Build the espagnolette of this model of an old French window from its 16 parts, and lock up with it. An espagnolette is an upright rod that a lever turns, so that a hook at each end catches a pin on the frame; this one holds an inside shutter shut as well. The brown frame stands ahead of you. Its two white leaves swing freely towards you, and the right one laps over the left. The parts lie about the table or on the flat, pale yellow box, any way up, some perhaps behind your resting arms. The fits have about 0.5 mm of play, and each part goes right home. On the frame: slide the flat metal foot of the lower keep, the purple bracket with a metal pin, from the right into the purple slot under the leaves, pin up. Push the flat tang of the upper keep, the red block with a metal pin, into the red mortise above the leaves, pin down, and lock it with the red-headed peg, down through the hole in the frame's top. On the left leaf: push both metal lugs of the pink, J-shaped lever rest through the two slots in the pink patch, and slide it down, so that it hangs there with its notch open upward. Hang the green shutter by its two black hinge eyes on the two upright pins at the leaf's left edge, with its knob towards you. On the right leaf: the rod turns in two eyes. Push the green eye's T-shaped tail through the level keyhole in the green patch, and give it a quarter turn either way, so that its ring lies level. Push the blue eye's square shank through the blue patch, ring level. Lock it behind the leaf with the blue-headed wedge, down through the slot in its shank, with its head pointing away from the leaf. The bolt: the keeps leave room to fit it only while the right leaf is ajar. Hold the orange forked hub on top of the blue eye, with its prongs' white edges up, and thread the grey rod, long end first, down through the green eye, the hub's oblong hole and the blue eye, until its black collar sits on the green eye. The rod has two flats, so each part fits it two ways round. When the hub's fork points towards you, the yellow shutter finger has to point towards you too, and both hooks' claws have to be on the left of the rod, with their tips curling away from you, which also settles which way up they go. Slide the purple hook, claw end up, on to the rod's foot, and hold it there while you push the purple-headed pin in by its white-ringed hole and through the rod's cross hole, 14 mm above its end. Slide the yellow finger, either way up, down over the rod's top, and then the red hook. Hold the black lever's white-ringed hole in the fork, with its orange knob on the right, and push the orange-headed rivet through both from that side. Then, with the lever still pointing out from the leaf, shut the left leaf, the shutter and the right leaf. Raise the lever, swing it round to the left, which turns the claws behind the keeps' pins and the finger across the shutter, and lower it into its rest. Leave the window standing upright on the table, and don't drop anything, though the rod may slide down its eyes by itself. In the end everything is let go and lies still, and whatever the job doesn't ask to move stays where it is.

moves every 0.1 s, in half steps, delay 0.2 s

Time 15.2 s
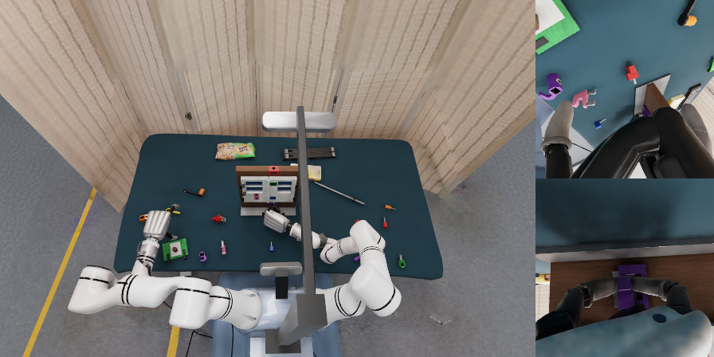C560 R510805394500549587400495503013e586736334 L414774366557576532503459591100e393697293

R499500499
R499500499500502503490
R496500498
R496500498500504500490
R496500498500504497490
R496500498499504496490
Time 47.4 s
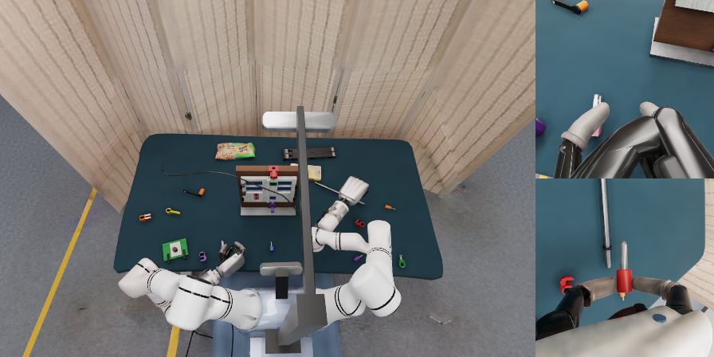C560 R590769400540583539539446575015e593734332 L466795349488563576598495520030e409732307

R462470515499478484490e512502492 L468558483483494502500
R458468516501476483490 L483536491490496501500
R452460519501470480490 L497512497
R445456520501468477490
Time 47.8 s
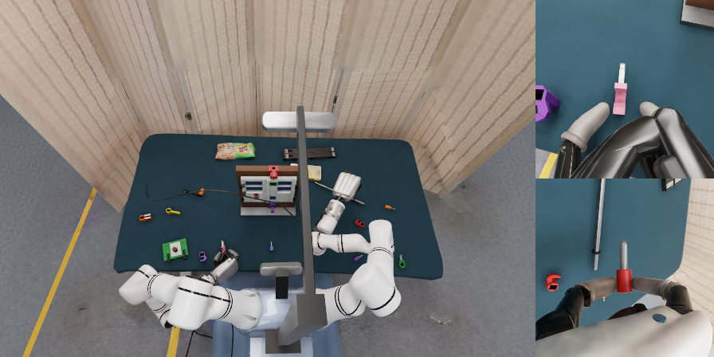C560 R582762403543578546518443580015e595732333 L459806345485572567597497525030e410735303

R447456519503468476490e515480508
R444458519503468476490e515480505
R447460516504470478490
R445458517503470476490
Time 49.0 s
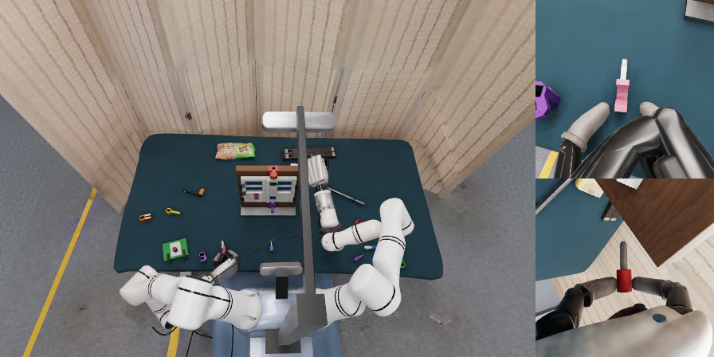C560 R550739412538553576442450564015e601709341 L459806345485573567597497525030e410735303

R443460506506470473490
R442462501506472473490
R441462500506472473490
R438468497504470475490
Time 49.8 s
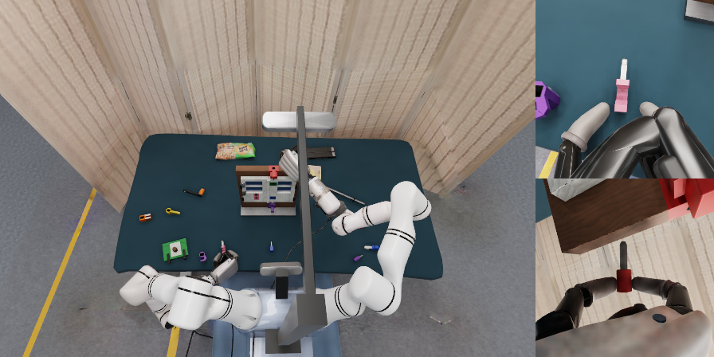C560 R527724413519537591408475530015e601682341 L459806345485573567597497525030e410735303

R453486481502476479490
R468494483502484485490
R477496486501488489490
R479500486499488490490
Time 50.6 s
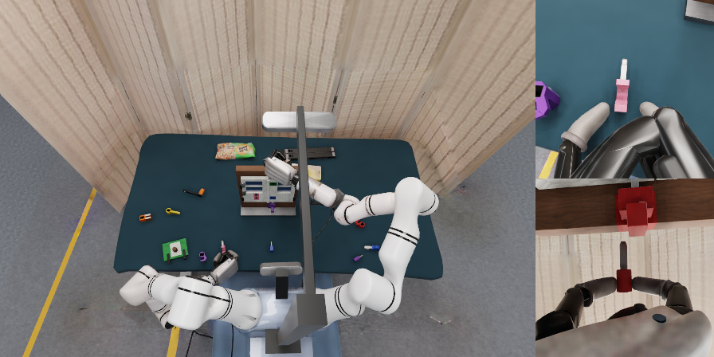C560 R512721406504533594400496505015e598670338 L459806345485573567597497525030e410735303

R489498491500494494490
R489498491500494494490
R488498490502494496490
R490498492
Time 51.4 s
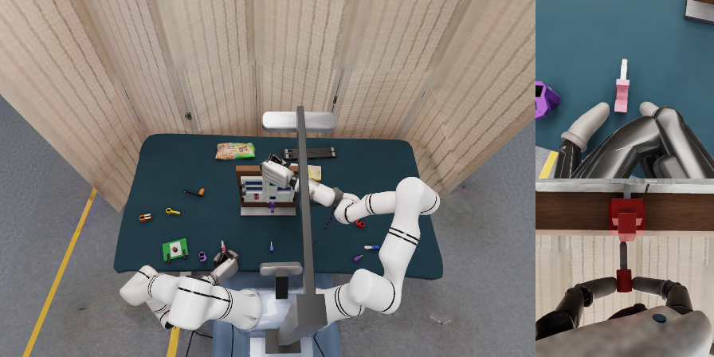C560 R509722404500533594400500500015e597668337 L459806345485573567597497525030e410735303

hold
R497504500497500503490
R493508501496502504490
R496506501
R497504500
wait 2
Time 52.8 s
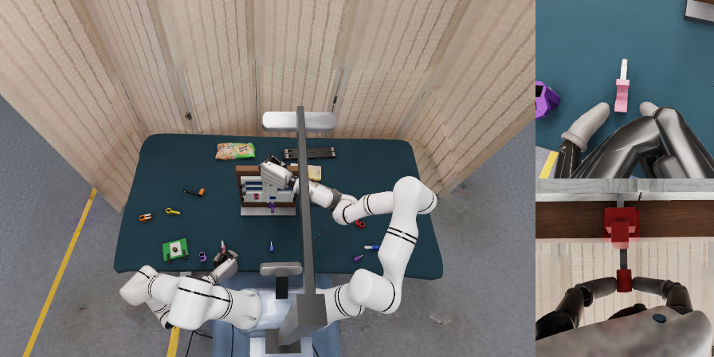C560 R508724403500535594400499500015e597669339 L459806345485573567597497525030e410735303

R501504501
R501504501
R504506502
R504506502
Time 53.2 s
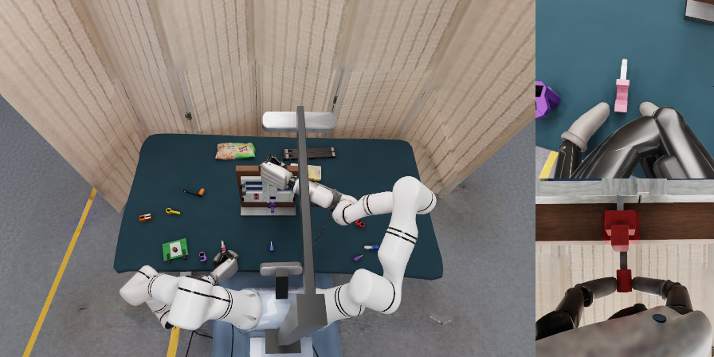C560 R508724403500535594400499500015e597670339 L459806345485573567597497525030e410735303

R503506503
R501504501
R501506501
R501508499
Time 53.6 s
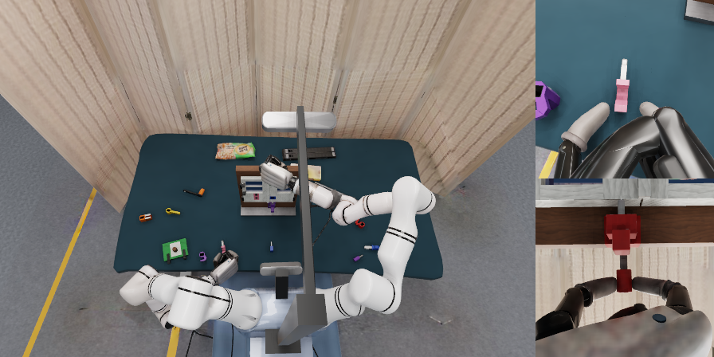C560 R508725404500535594400499500015e597671339 L459806345485573567597497525030e410735303

R500500500
hold
hold
hold
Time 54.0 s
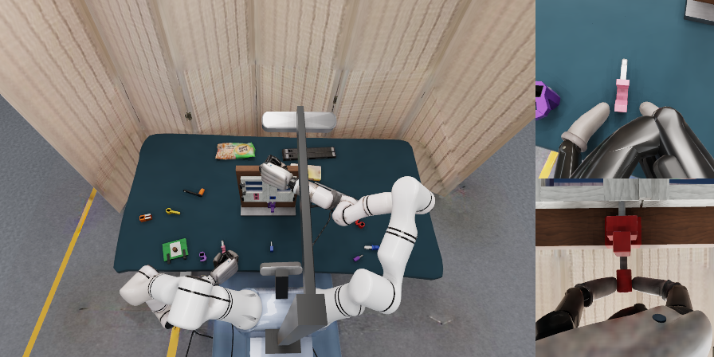C560 R509725404500535594400499500015e597671339 L459806345485573567597497525030e410735303

hold
R500498500503500503490
hold
R499502501500504500490
R497502500497510497490
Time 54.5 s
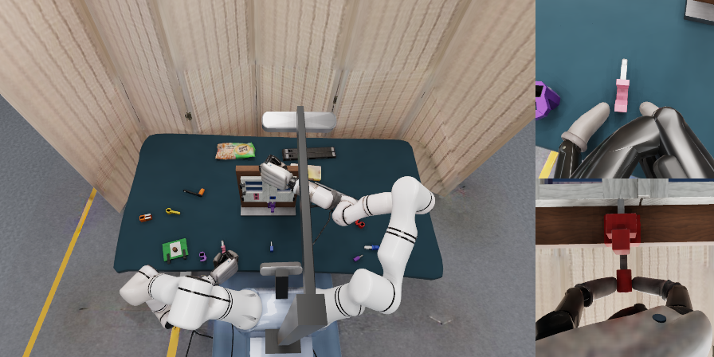C560 R508725404500534594400498500015e597671340 L459806345485573567597497525030e410735303

R497502497499502499490
R499504496501492501490
R500504497501486501490
R501504499499486501490
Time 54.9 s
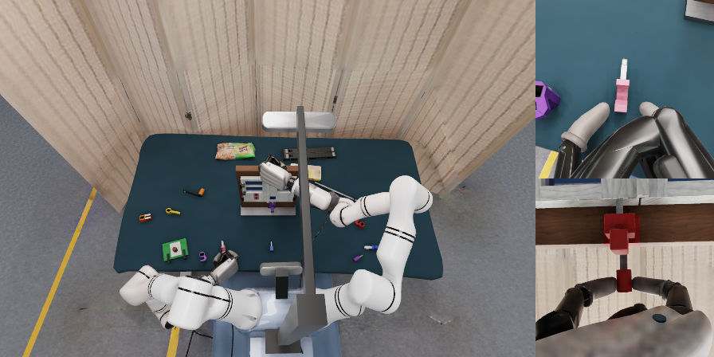C560 R508725404502534594400498503015e596671340 L459806345485573567597497525030e410735303

R501504499500496497490
R500504500502508493490
R500504500500514500490
R501504501501514504490
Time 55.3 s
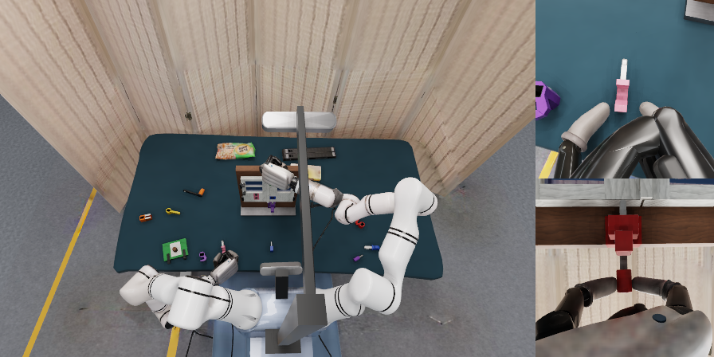C560 R509725404498534594400499498015e598672339 L459806345485573567597497525030e410735303

R499506501497502503490
R497506503493492501490
R500500500500500500490
R500500500500500500490
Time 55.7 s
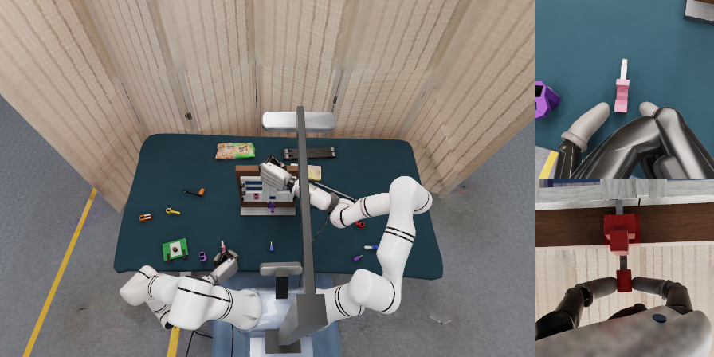C560 R508725404501535594400497503015e596672340 L459806345485573567597497525030e410735303

hold
hold
hold
hold
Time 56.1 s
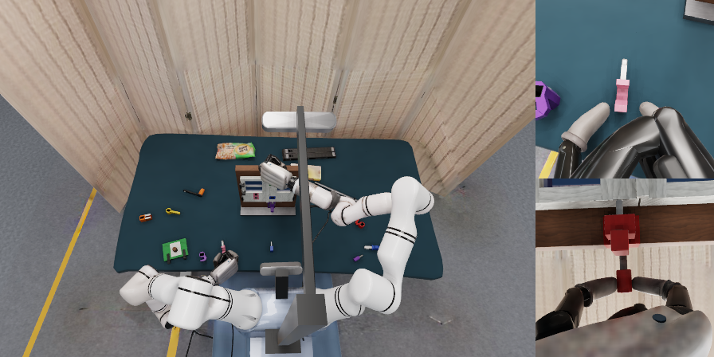C560 R508725404500535594400496502015e597672340 L459806345485573567597497525030e410735303

hold
R500502500
hold
R500504500
R500504500
R503506497499500499490
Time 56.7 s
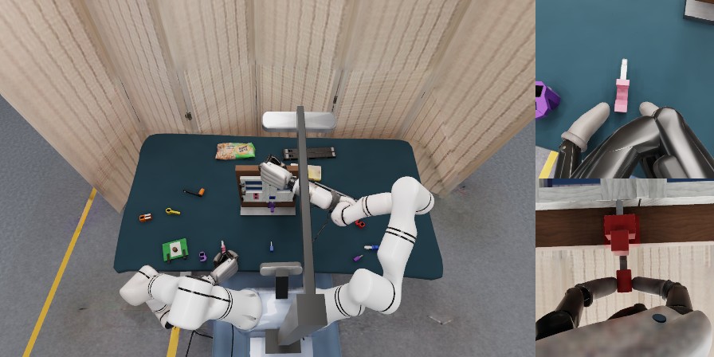C560 R508725404500535594400496502015e597672340 L459806345485573567597497525030e410735303

R500500500500500500490
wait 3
R500500500500498500490
R500502500500494500490
R500502500501490499490
R501502499500488497490
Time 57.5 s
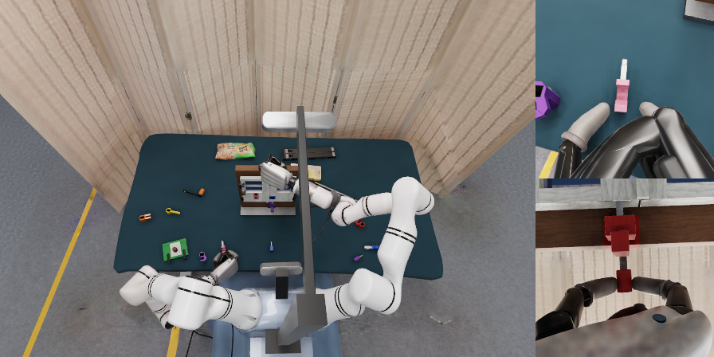C560 R508725404498536593400496500015e598673340 L459806345485573567597497525030e410735303

R504500499500486497490
R503500500502486496490
R501498504506486497490
R500498506506486500490
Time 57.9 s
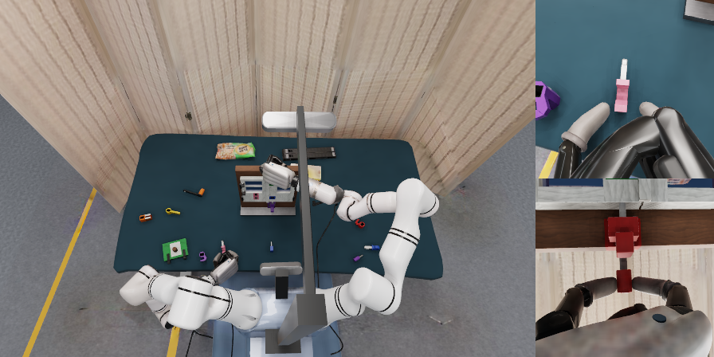C560 R508726404491537593400496492015e600673339 L459806345485573567597497525030e410735303

R500500503503486500490
R502500496500486497490
R503502494500486497490
R501500499503486497490
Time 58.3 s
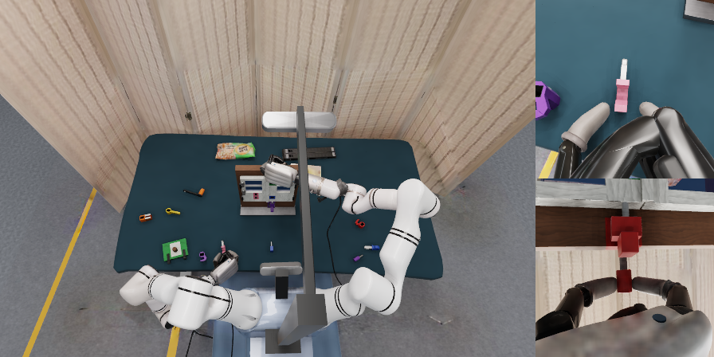C560 R508726404481536591402496481015e600674338 L459806345485573567597497525030e410735303

R497498506506486500490
R496498504506490503490
R497500497501494501490
R499500493496494501490
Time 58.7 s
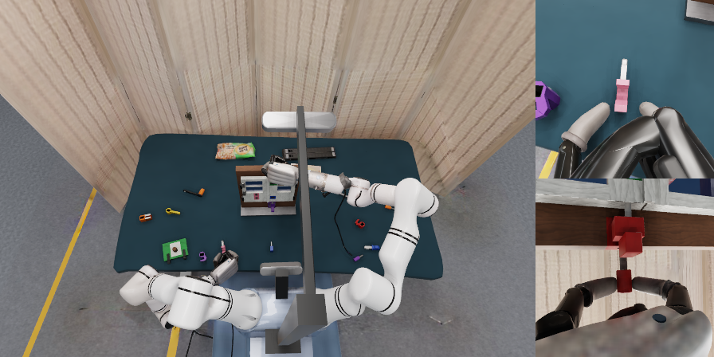C560 R508726404474535590404496473015e600674339 L459806345485573567597497525030e410735303

R497500497500496500490
R494500503506498500490
R496500501
R500500500
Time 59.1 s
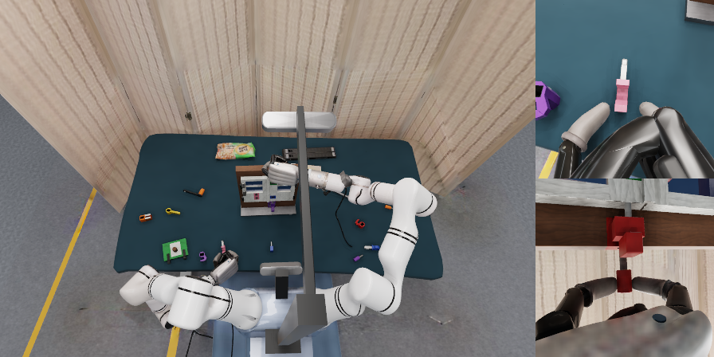C560 R508726405471534589405496471015e599674340 L459806345485573567597497525030e410735303

hold
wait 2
R500500500500504500490
R499500501500506500490
R499500501499508499490
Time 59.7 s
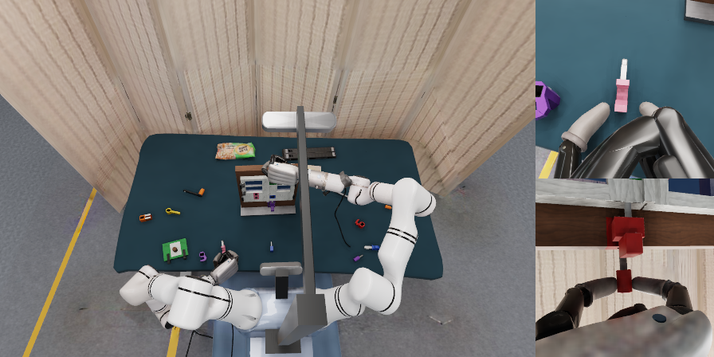C560 R508726405471534590404496471015e599675340 L459806345485573567597497525029e410735303

R499500501499508499490
R499500501499508499490
R499500501500508500490
R500500503
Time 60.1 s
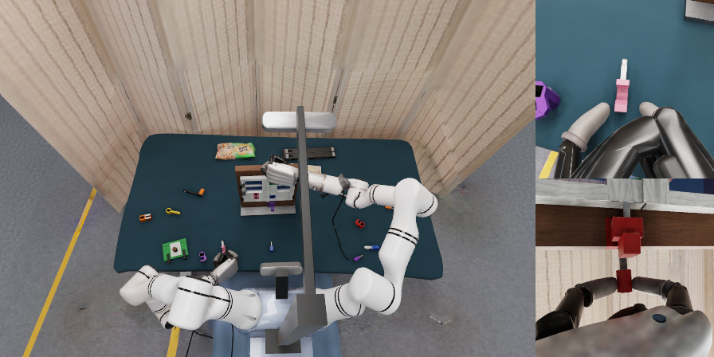C560 R508726405476534591403497476015e600674339 L459806345485573567597497525029e410735303

hold
hold
hold
R499500501497502500490
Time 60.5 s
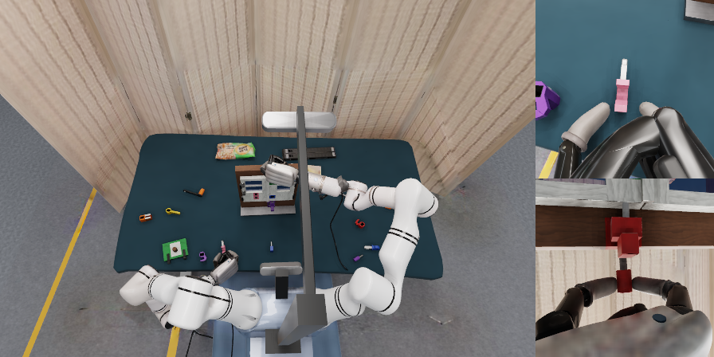C560 R508726405478534592403497478015e600674339 L459806345485573567597497525029e410735303

R500502500496504498490
R500502500496506498490
R500502500496506498490
R501502501496504498490
R500504500496504498490
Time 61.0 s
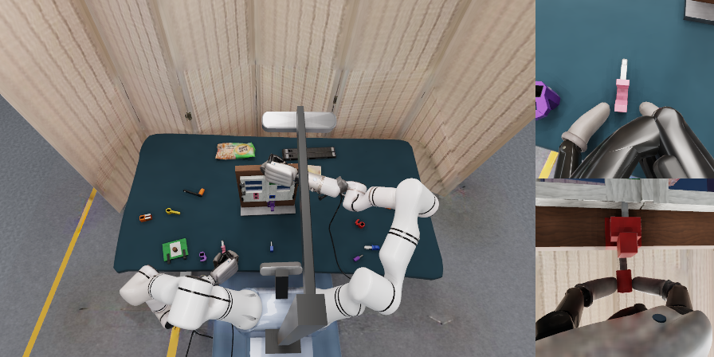C560 R508726405481536591402496481015e600674339 L459806345485573567597497525029e410735303

R500504500
R500504500
R500504500
R500506500
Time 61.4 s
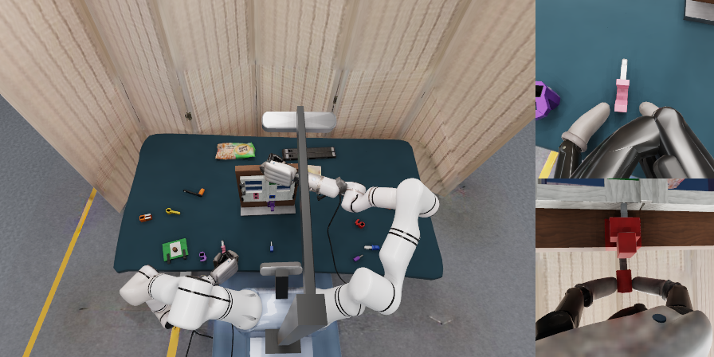C560 R508726405483538591401496483015e600673339 L459806345485573567597497525029e410735303

R500506500
R500508500
R500508500
R501510499
R501510499
R501512499
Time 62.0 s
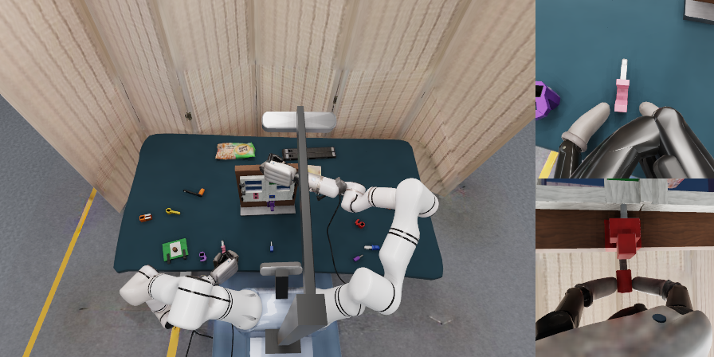C560 R508726405483537591401496483015e600674339 L459806345485573567597497525029e410735303

R501514499
R501516499
R501518499
R503522497
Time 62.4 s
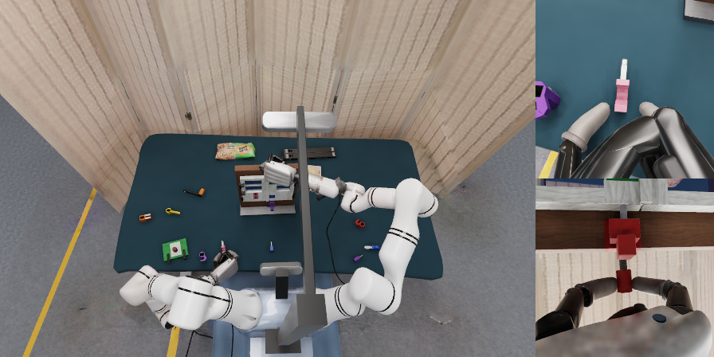C560 R507726406483537591402496483015e600674339 L459806345485573567597497525029e410735303

R503524497
R504526499
R500500500500500500490
hold
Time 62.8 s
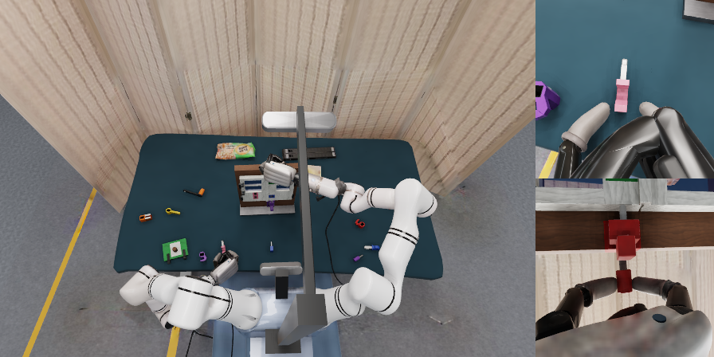C560 R507726406482536592402495483015e600675339 L459806345485573567597497525029e410735303

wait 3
R500502500500500500514
R500502500500500500509
R500502500500500500507
hold
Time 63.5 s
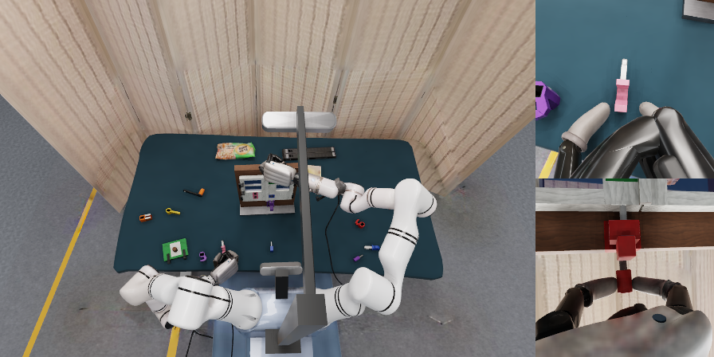C560 R507726406482535592402495483016e600675340 L459806345485573567597497525029e410735303

hold
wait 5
R500502500500500500513
R500502500500500500513
R501500499500500500509
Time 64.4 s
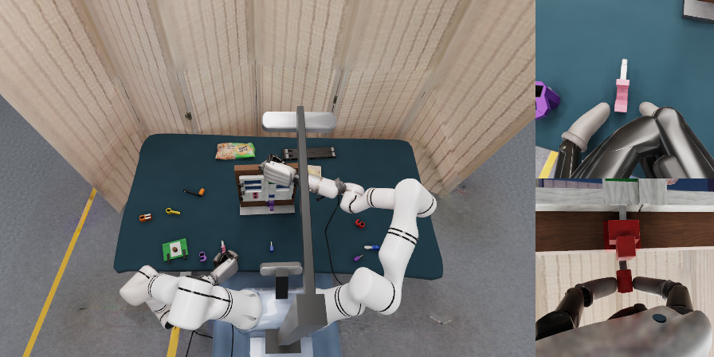C560 R507726406482535592402495483018e600675340 L459806345485573567597497525029e410735303

R503498500500500500505
hold
hold
hold
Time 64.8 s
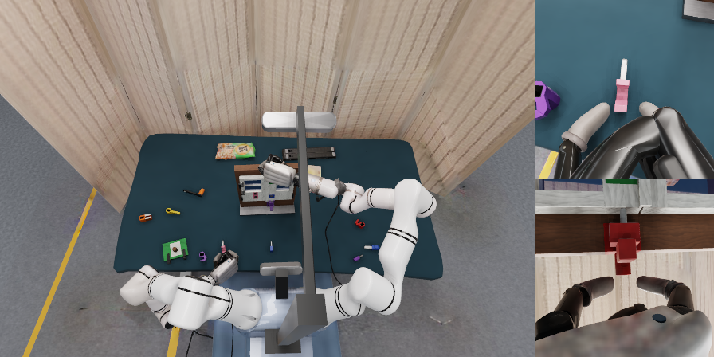C560 R507727406482536592402495483025e600676340 L459806345485573567597497525029e410735302

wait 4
L497512506
L497520508
L497520511
L498514510
L498512507
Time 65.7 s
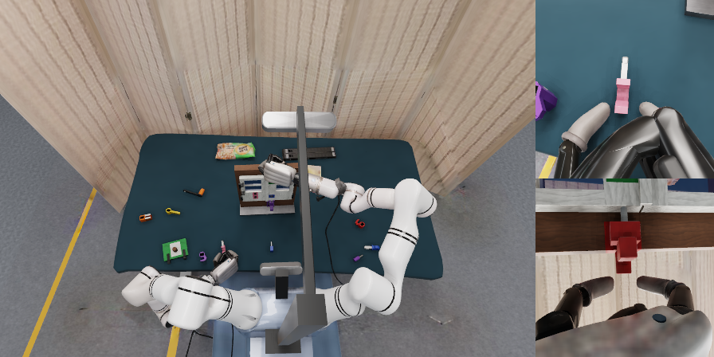C560 R507726406482536592402495483025e600675340 L459809346485573567597497524029e411737302

L497512506
L498510507
L498508507
L498508504501500501492
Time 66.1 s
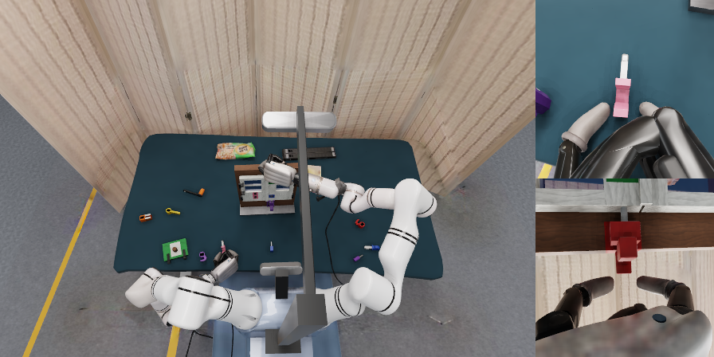C560 R507726406482536592402495483025e600675340 L459812347485573567597497524029e413739302

L498508504501500501492
L498506504500500500493
hold
L499500501500500500483
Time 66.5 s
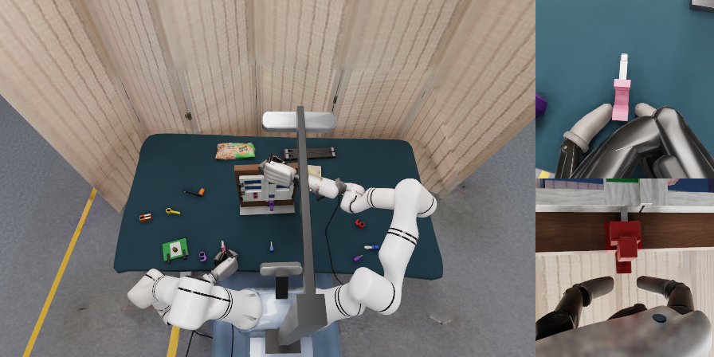C560 R507726406482536592402495483025e600675340 L458813348485572567597498524020e414740301

L500500500500498500484
L500500500500498500492
L499500501500500500492
L499500501500500500492
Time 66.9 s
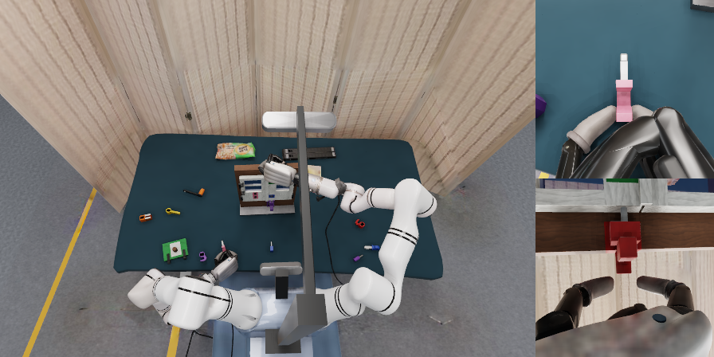C560 R507726406482536592402495483025e600675340 L458813348485572568597498524012e414740301

hold
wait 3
R504494483 L507472510497502500492
R506488468 L515444519494504497492
R506486468 L512444522494504497492
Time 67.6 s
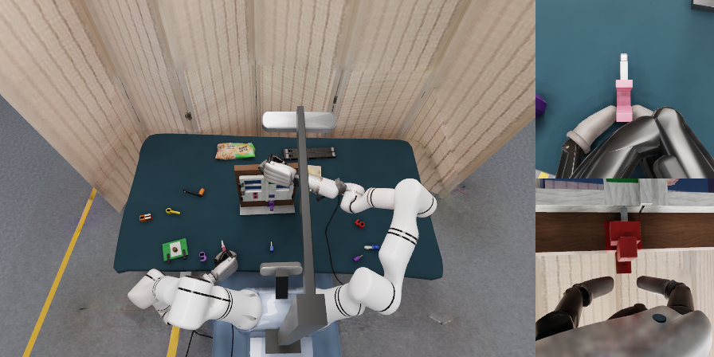C560 R507726404482535592402495483025e601675339 L459812348485573567597498524012e413738303

R520492474496504501496 L521460532493508498492
R534498475494508503500 L533470545489510497492
R541500474494510505500 L540468556487512495492
R525500486496506504500 L524480535493508498492
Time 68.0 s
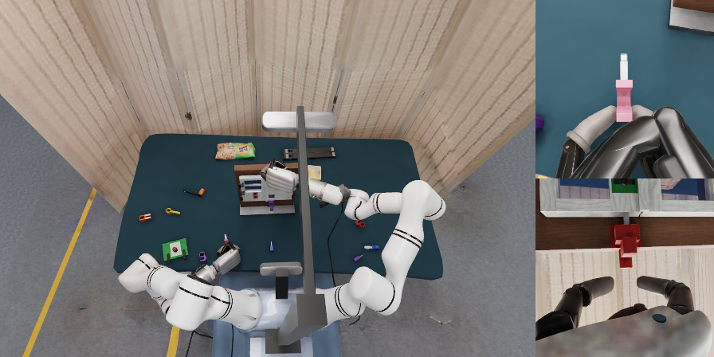C560 R510725398483537591401494484025e603672336 L463803353490577563598496520012e410729312

R536510497493510504500 L525476534494508500492
R555522501490516507500 L535474538487508498492
R571532503487520506500 L543462553487510498492
R542518502491512505500 L524478532493506501492
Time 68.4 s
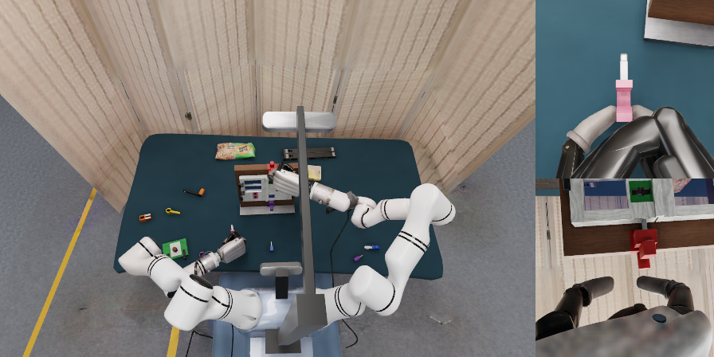C560 R517726396488540591401490491025e608671332 L470798361496582557599495515012e411721322

R541518501493512504500 L524476532493506501492
R554524500490516507500 L534472537487508501492
R569534502487520506500 L544456552489508499492
R541518501493512504500 L525474531493506501492
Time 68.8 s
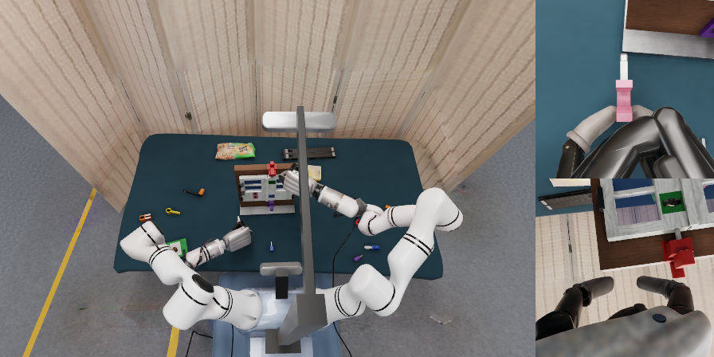C560 R528731396495546588401486502025e612673329 L476793368499586550599495510012e414711330

R540518499493512504500 L527474530494506503492
R554524500490518507500 L535470536487506504492
R568536500487522506500 L546456547489506502492
R567534499488522508500 L536462540491504502492
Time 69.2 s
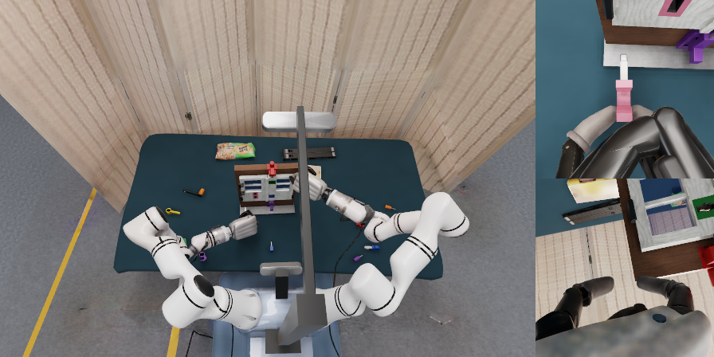C560 R538735395502552585402483513025e615675326 L483787375501590543600496507012e420700337

R565534497488522508500 L530468530493504504492
R565534497487522506500 L527472527493502504492
R565534497488522508500 L518482516
R567534496488522508500 L505494506
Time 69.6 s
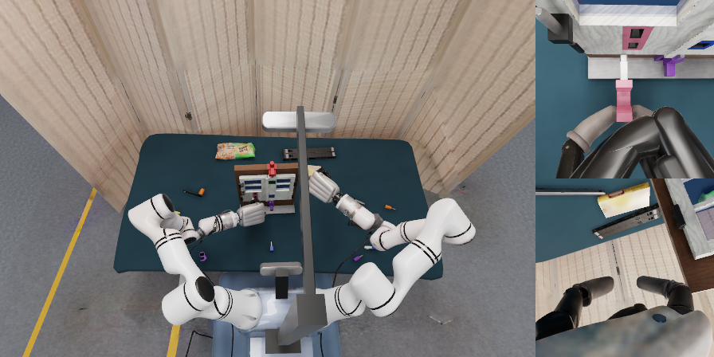C560 R553743395514561578407480532025e620678322 L491779383500594535600498504012e426690341

R567534496490522507500
R567532499490522507500
R567534496490522507500
R567534496490522507500
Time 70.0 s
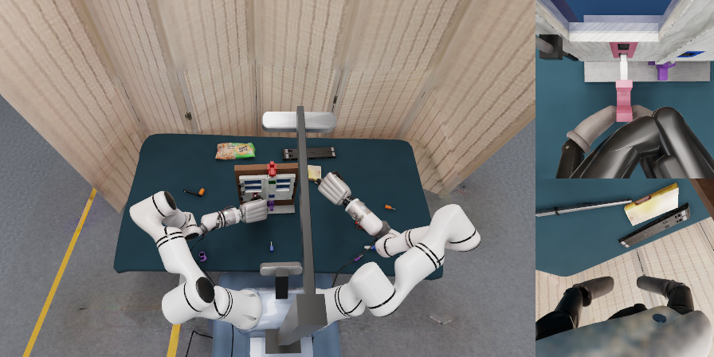C560 R565749394520567572414478545025e622680319 L492779384500594535600498504012e428687341

R565536495490522507500
R567534496490524507500
R565534495491524508500
R565534495493522507500
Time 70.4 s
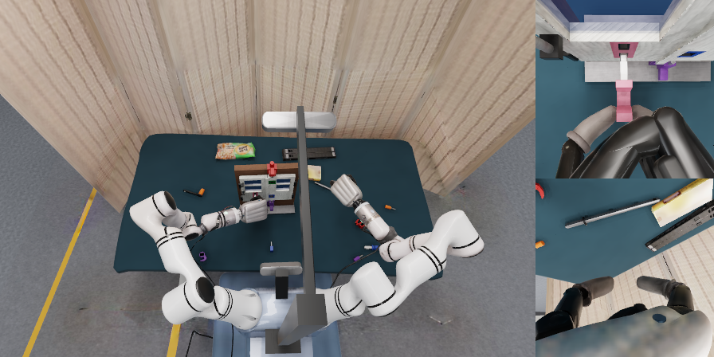C560 R578755393527573563423477560025e625682316 L491779384500594535600498504012e428687341

R567536493493522507500
R567536493493524507500
R567536493491524505500
R566534492491524508500
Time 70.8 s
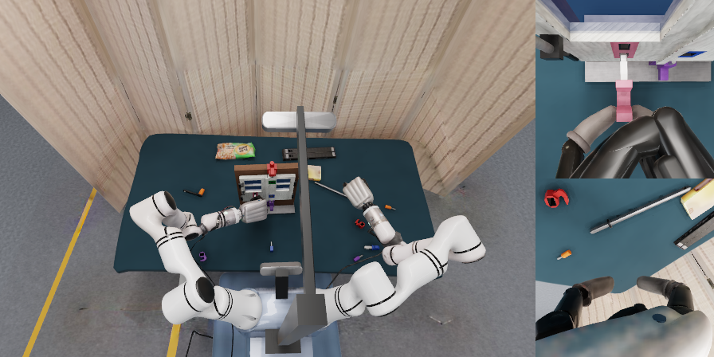C560 R591762392533578554435477573025e627685314 L491779384500594535600498504012e428687341

R566534492493524507500
R540522496496514504500
R538520495496514504500
R553528493494518505500
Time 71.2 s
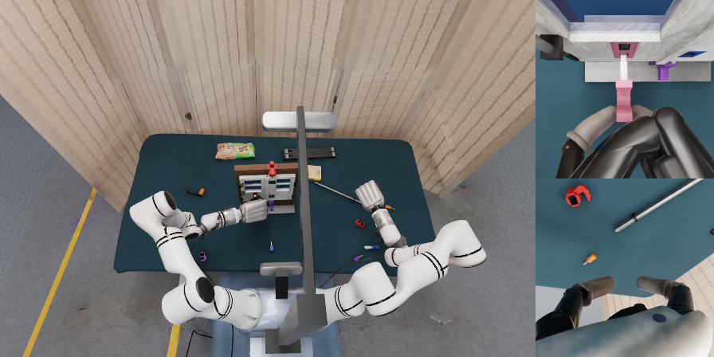C560 R604768391537582544449479583025e628688312 L491779384500594535600498504012e428687341

R567534490494524505500
R538520495497514503500
R537520496497514506500
R551528494495518507500
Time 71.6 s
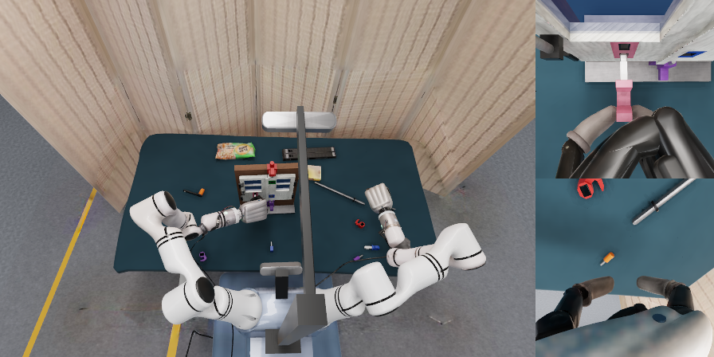C560 R614774389539585536460480589025e629690311 L491779384500594535600498504012e428687341

R567536488494524505500
R537520493497514503500
R537520493496514504500
R551528494495520507500
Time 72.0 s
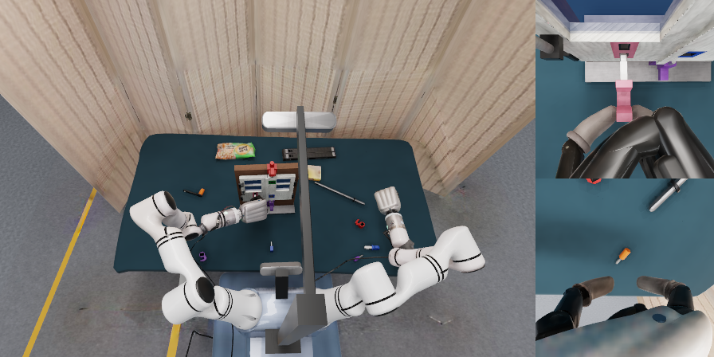C560 R624779387540587529472482594025e629692310 L491779384500594535600498504012e428687341

R561532490494522505500
R537520493497514503500
R530516494499512501500
R530516494498512504500
